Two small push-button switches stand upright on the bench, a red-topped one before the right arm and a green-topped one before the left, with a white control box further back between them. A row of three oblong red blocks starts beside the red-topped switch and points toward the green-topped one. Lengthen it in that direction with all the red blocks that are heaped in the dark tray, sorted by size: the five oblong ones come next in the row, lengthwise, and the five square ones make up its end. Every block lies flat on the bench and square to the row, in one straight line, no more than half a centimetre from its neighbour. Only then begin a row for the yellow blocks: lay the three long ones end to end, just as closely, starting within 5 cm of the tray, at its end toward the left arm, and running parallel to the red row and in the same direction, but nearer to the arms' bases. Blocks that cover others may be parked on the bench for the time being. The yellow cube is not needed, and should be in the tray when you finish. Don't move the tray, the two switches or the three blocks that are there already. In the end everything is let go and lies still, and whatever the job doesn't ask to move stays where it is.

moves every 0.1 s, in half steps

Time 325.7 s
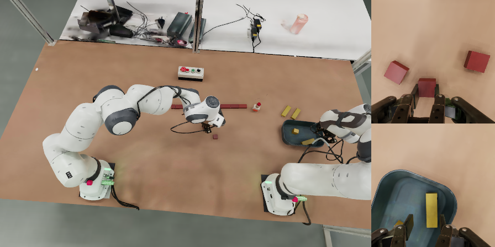C567 R701773351500600500529500404048e648626284 L533794371500600500529500404027e433668341

L503502499500502500473
L503502499500502500473
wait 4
L496486498
L493470497
L487444501
L478420506
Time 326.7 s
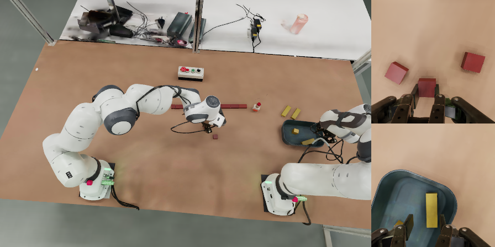C567 R700773351500600500529500404048e648626284 L534791371501600500529500404027e432666341

L450418524499506502490
L421426540498508504490
L377446562498514505490
L345464574496516505490
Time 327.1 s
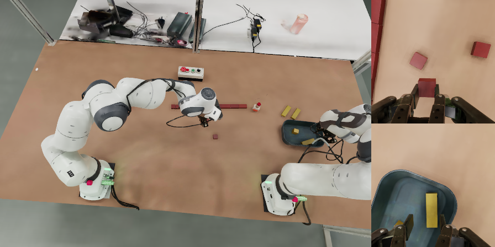C567 R700773351500600500529500404048e648626284 L525782379501600502524502403027e425659342

L322480581496520505490
L318488582496522500490
L317492579496522498490
L321494574496522498490
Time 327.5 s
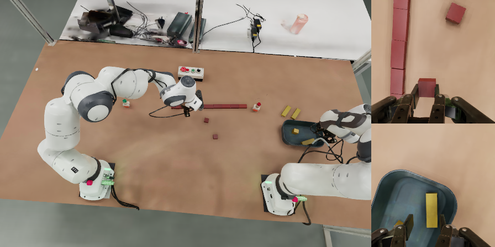C567 R700773351500600500529500404048e648626284 L499782395499600501514501401027e412650346

L329498571496522498490
L336504570496520498490
L366514557496516498490
L390524546497510497490
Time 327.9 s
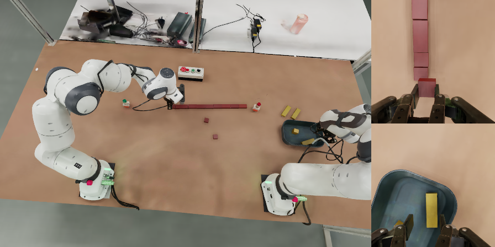C567 R700773351500600500529500404048e648626284 L475785407499600500504500400027e401646348

L434534530499506497490
L464542521
L488538512
L500534509
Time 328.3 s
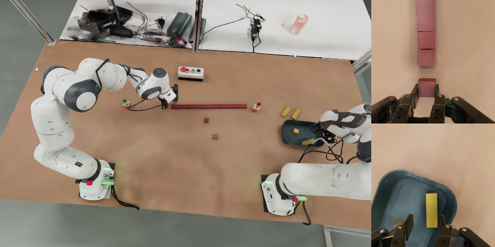C567 R700773351500600500529500404048e648626284 L468790409500600499503499400027e398647350

L499522506
L495510507
L496502509
L496500509
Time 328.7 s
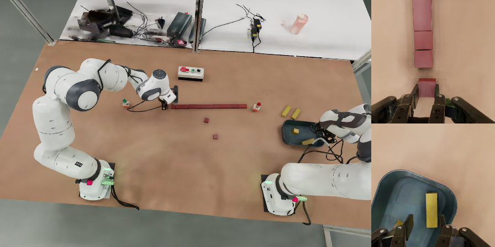C567 R700773351500600500529500404048e648626284 L468792408500600499502499400027e399648351

L496498509
L496498509
L496498509
L496498509
L496498509
L498498505
L501498503
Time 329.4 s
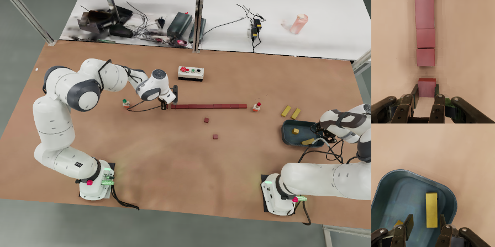C567 R700773351500600500529500404048e648626284 L468792409500600500502500400027e399648351

L502496501
L502496501
L501496503
L498496504
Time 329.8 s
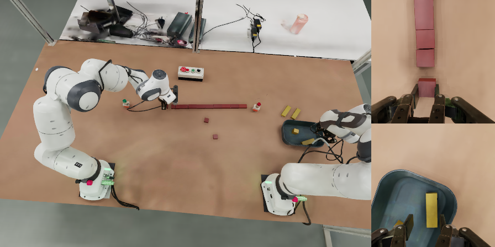C567 R700773351500600500529500404048e648626284 L468792409500600500502500400027e399648351

L499496502
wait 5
L503502497
L508504497
L516506498
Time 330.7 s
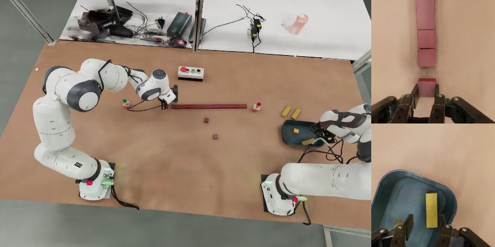C567 R700773351500600500529500404048e648626284 L468792410500600501501501400027e399648351

L523508497498496499490
L527508499
L526512500497494501490
L523514502497492501490
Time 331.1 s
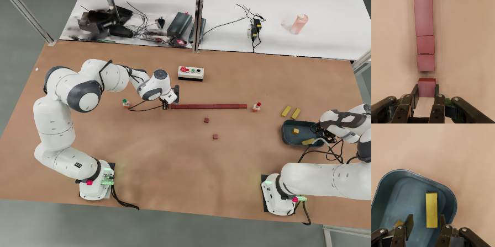C567 R700773351500600500529500404048e648626284 L470791409500600501500501400027e400648350

L520516500497492501490
L515518500497492501490
L513518501497492501490
L510516502497492501490
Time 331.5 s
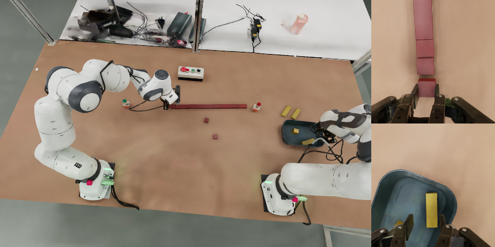C567 R700773351500600500529500404048e648626284 L472791409501600501500501400028e401648351

L512516503497492501490
L512516503497492501490
L513516501497492501490
L511516500497492501490
L511516500497492501490
L508516501497492501490
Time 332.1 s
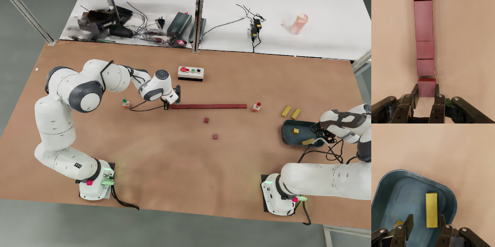C567 R700773351500600500529500404048e648626284 L472791409501600501501501400028e401649351

L508516501497492501490
L508514501497494501490
L506510501
L504506502
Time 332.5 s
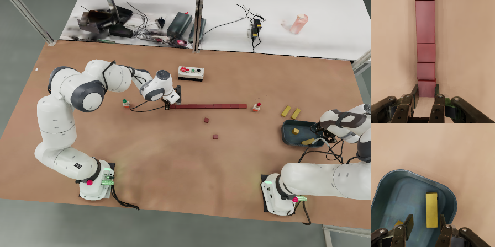C567 R700773351500600500529500404048e648626284 L473793409500600500504500400028e402650352

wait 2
L498494499
L498494499
L497496497
L497496497
L497496497
L497496497
L497496497
L497496497
L497496497
L497496497
L497496497
L497496497
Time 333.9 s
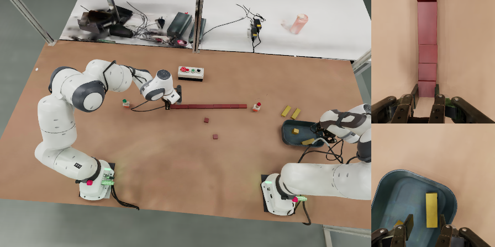C567 R700773351500600500529500404048e648626284 L473793410500600500504500400028e402651352

L497498497
L497500497
L497500497
hold
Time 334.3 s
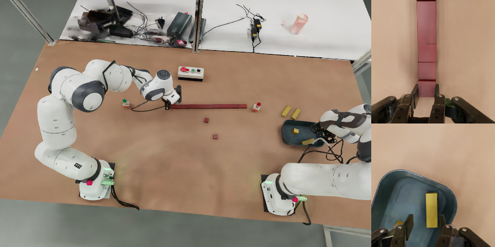C567 R700773351500600500529500404048e648626284 L473793410500600500504500400028e402650352

hold
hold
hold
hold
L502500501498500499520
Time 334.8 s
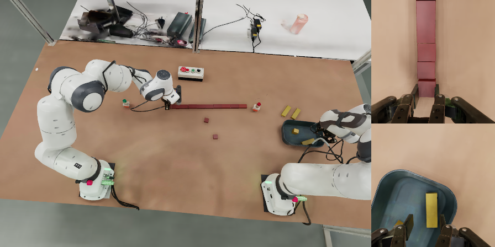C567 R700773351500600500529500404048e648626284 L473793409500600500504500400027e402650352

L502500501498500499520
L502500501500500500520
L502500501500502500513
hold
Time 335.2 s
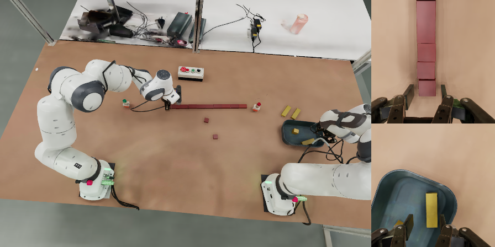C567 R700773351500600500529500404048e648626284 L473793409500600500504500400047e402650352

hold
hold
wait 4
L496486498
L493472497
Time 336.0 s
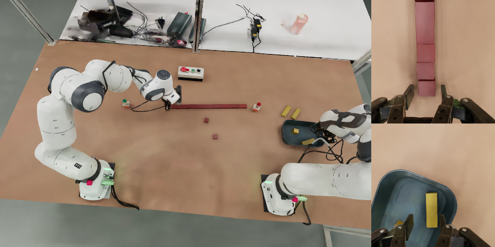C567 R700773351500600500529500404048e648626284 L473792409500600500503500400047e402650351

L498448495
L501430492
L531432483498504499500
L556442477498508499500
